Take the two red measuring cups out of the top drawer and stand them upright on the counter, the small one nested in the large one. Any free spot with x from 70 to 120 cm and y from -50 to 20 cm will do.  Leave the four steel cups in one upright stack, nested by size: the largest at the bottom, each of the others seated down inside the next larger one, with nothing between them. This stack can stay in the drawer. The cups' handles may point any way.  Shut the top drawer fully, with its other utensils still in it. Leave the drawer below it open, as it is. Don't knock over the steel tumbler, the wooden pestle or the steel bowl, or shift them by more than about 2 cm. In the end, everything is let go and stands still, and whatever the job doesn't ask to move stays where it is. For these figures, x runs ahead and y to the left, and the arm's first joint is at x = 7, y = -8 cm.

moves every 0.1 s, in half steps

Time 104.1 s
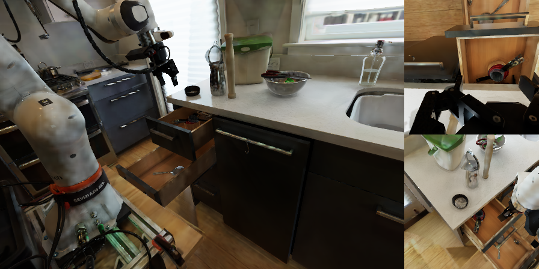C531 R458563453517599502430511571086e394459352

R498508504500492500470
R498518506498484502470
R496534512496468504472
R494546516496456504482
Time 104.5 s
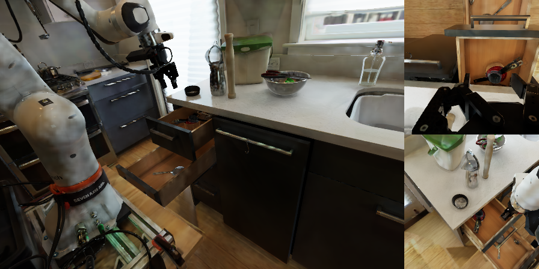C531 R457565454516599502425511565061e395459353

R494556520496450506491
R494560520496446506500
R494560520496444508500
R492560522496442508500
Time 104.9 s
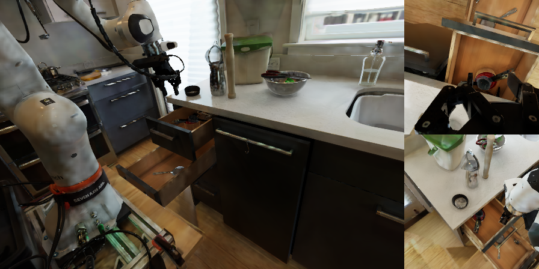C531 R457574457513599503410510543056e400459358

R492560522496442508500
R490560524496444508500
R490558524496444508500
R490558526496444508500
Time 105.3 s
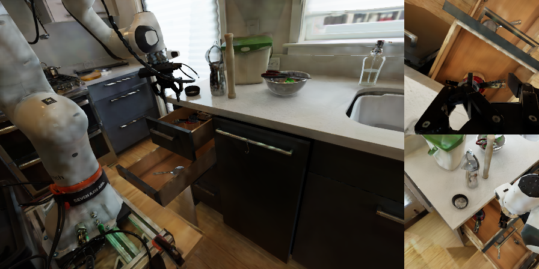C531 R455583459509600502402509516056e405459363

R492556528496444510500
R492556532496444510500
R494554534496444510500
R494554536498444510500
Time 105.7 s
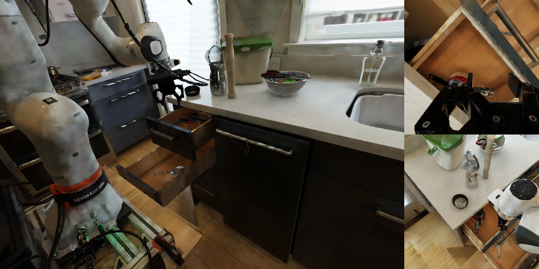C531 R454591461505600501401505487056e410461370

R496556534498444510500
R496558534498444508500
R496560530498444506500
R498562528498442506500
